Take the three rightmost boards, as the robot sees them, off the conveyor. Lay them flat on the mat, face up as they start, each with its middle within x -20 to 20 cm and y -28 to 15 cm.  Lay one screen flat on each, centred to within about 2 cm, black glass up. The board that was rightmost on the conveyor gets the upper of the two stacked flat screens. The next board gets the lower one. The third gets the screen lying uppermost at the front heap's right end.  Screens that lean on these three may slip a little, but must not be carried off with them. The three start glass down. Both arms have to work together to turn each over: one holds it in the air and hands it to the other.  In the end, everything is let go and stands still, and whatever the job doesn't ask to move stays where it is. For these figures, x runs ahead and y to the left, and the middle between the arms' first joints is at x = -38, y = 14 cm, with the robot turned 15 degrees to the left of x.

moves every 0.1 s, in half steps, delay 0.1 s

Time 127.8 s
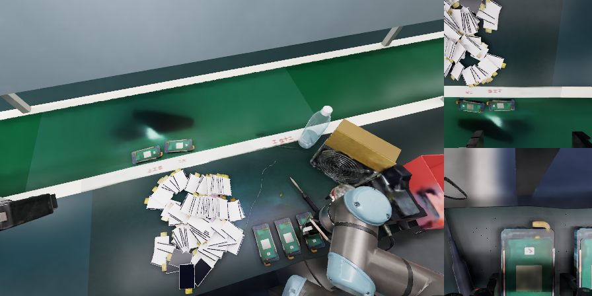C560 R573681276500600500403500476063 L423582270489588545403502474087

R464402585500500500508
R460400594
R459402596
R461414586
R466426577
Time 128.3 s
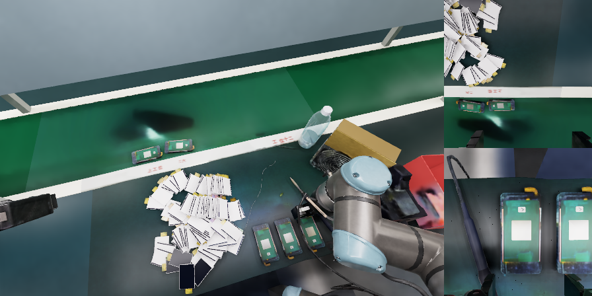C560 R568667288500600500403500476072 L423582270489588545403502474087

R475446555
R485464535
R490480520
R496488509
R497494505
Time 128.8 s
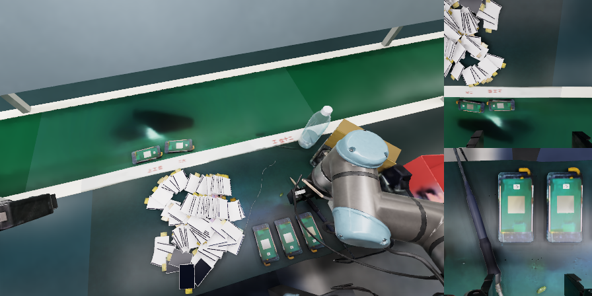C560 R564659296500600500403500476072 L423582270489588545403502474087

R498496504
hold
hold
hold
hold
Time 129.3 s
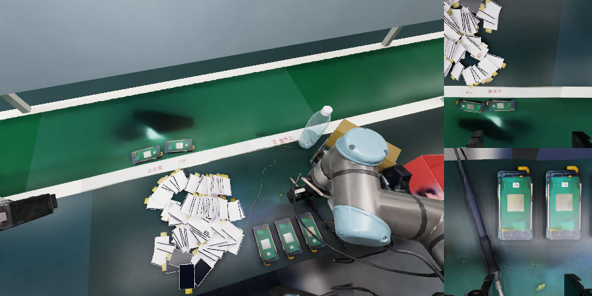C560 R564659296500600500403500476072 L423582270489588545403502474087

hold
L504504504
L514514516496498496500
L535532533491494491500
L558556554485490486500
L587580573479486483500
L614604586472482479500
L639626592466478479500
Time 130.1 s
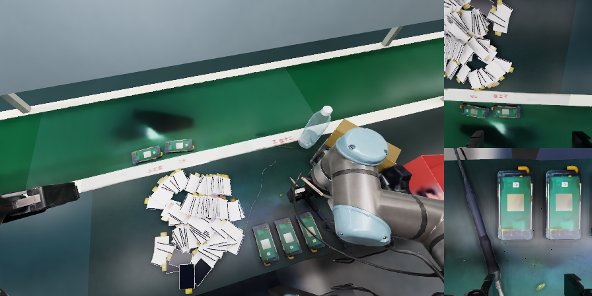C560 R564659296500600500403500476072 L429587275492591540404505471087

L664650593461472480500
L687670587455468482500
L650636562464474487500
L663648550462472492500
L673660535460468496500
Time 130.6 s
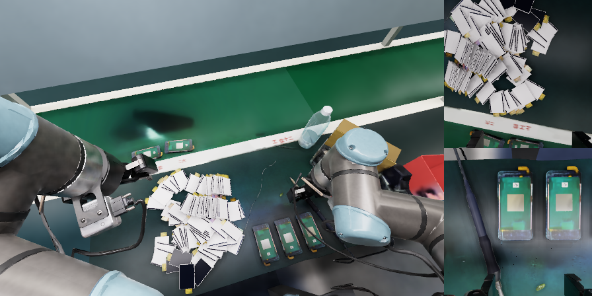C560 R564659296500600500403500476072 L452608288498598521410507457087

L693684521456464503500
L656648511465470503500
L662660494464468509500
L664668477463466515500
L673684459461464521500
